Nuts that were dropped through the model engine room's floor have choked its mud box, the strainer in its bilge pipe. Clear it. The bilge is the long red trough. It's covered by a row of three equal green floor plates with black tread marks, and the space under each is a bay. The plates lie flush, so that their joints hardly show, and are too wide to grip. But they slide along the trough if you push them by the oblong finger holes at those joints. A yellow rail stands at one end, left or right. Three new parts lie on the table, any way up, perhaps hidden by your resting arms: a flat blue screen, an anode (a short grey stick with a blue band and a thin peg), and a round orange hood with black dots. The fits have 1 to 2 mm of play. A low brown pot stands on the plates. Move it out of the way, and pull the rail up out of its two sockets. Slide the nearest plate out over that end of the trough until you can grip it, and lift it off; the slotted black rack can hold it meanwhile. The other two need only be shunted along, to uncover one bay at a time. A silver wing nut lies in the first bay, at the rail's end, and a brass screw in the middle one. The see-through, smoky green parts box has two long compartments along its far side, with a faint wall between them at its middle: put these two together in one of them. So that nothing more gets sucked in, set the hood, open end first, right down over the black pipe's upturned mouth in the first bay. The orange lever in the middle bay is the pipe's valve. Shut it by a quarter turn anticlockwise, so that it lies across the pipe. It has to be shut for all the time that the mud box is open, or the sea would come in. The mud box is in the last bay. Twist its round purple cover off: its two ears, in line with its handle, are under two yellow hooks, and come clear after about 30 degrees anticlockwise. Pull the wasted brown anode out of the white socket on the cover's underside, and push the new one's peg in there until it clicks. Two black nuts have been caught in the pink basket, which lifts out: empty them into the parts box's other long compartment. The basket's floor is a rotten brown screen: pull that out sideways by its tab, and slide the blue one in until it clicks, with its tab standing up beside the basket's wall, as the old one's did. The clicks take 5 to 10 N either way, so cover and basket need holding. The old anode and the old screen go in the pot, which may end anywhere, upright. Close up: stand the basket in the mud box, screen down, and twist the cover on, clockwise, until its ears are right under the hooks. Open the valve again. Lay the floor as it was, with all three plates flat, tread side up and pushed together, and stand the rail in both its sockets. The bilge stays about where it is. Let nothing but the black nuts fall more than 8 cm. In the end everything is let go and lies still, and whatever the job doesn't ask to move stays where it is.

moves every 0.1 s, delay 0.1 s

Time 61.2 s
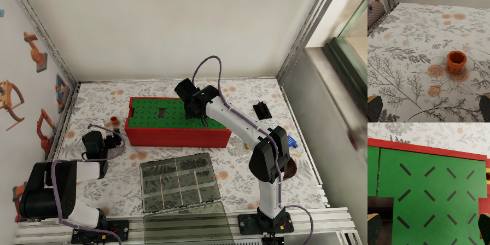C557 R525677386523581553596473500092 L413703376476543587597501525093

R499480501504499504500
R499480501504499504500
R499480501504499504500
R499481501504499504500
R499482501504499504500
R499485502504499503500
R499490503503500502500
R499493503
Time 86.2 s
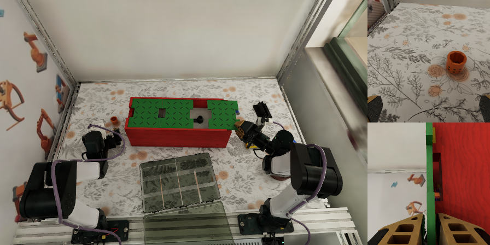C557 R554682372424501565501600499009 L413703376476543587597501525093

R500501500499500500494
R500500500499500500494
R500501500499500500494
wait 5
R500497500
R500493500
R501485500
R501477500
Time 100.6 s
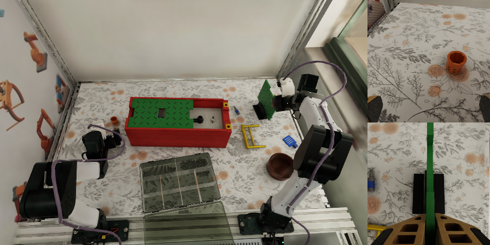C557 R606686404489577562598499519006 L413703376476543587597501525093

R500515499
R500515499
R500514499
R500514499
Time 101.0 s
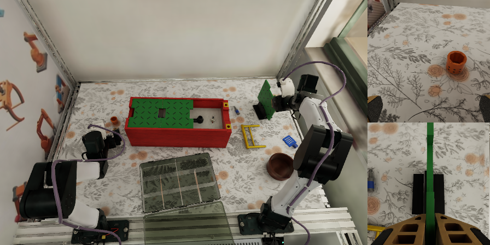C557 R606687405489577563598499519006 L413703376476543587597501525093

R500514499
R500514499
R500514499
R500513499
R500511499
R500508500
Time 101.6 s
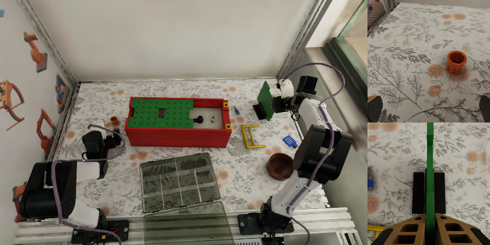C557 R606688404489577562598499519006 L413703376476543587597501525093

R500507500
R500506500
R500506500
R500506500
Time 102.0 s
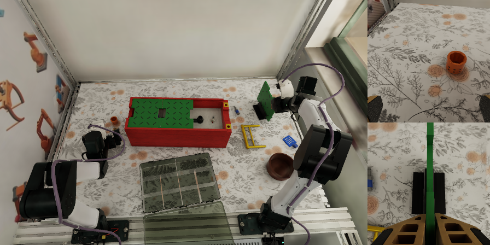C557 R606689404489577563598499519006 L413703376476543587597501525093

R500506500
R500506500
R500506500
R500506500
R500506500
R500506500
R500506500
R500505500
R500503500
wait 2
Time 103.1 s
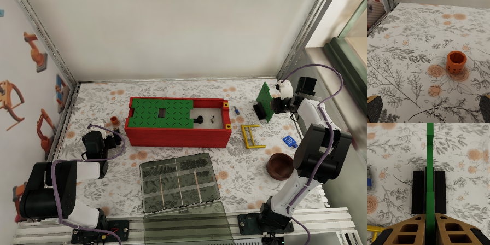C557 R606690404489578562598499519006 L413703376476543587597501525093

hold
R500500499501500500540
R500500499501500500540
R500501499500500500531
R499502497499500500505
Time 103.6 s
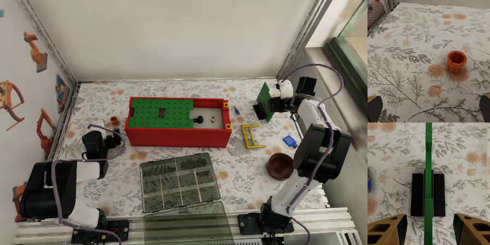C557 R606689405489577563598499519045 L413703376476543587597501525093

R499502496
R499502496
R499503495
R499503495
R499503495
R499503495
R499503495
R499503495
R499503495
R499503495
R499503495
R499503495
R499503495
R499503495
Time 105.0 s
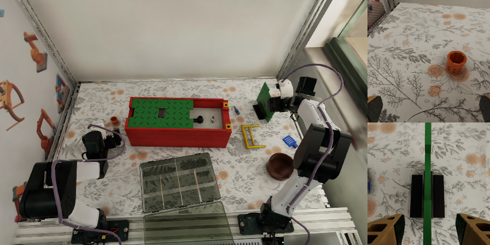C557 R606689406489576564598498519049 L413703376476543587597501525093

R499502496
R499501496
R500500497
R500500497
R500499497
R499499497
R499499497
R499499497
R500499497
R499499497
R499499497
R500497495
R500494493
R500487487
R500480482
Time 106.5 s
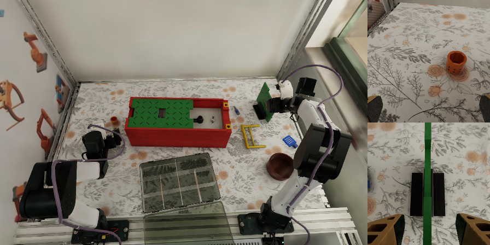C557 R606690405489577563598499519049 L413703376476543587597501525093

R494466477498501501500
R488455475497501502500
R476453478494501503500
R467453483493503504500
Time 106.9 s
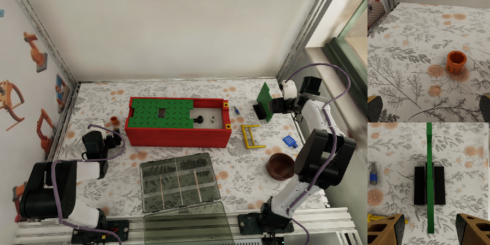C557 R606684399489578561599501517049 L413703376476543587597501525093

R457464486490505505500
R451475484488506505500
R461483484488507503500
R465487483488509502500
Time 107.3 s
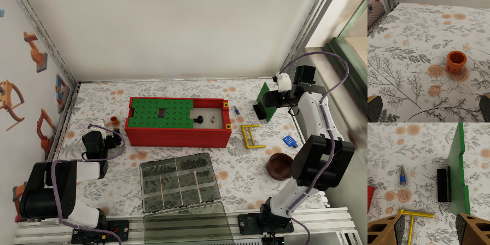C557 R591675397485583554598508516049 L413703376476543587597501525093

R465487484489510500500
R461487485489510500500
R458487485490511499475
R461488486490512498475
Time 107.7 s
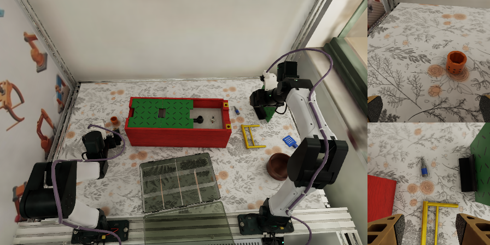C557 R577673394485587547599511511037 L413703376476543587597501525093

R467491487490512497487
R468494488490512496500
R468499488489512496500
R469503488489511495500
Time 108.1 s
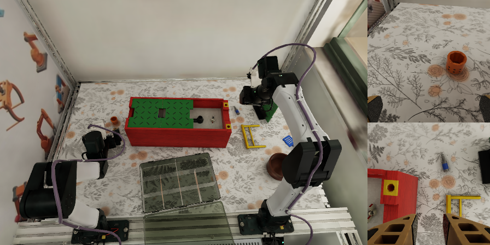C557 R563669392488590543599511503025 L413703376476543587597501525093

R468504488490511494500
R468503488491511493500
R472503489492511493500
R473508489493511492500
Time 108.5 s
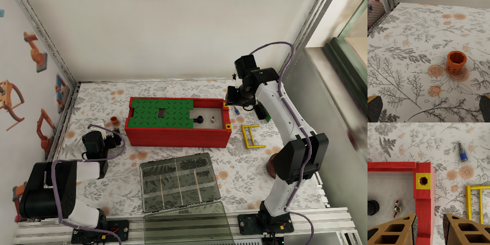C557 R549669389492593537600510498025 L413703376476543587597501525093

R477512489494511491500
R480513490495510491500
R488509493496508492500
R494508495497507492500
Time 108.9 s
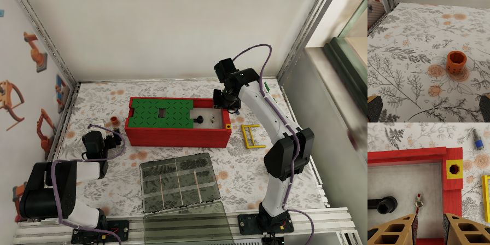C557 R539673386497594533599506492025 L413703376476543587597501525093

R498508496498506493500
R497510496499505493500
R497510496498504493500
R497512496498504493500
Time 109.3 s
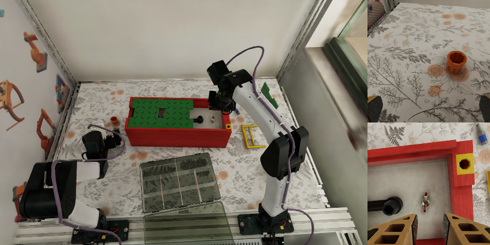C557 R537674386499594533599505488025 L413703376476543587597501525093

R498514497498503493500
R500512498498503493500
R501513498499502493500
R501514499499502493500
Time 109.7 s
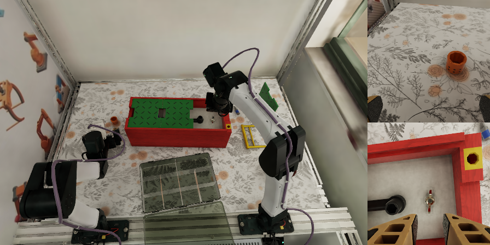C557 R536676385501595532599504486025 L413703376476543587597501525093

R501513499499502493500
R501509501500502494500
R502508501500502494500
R502507501500501494500
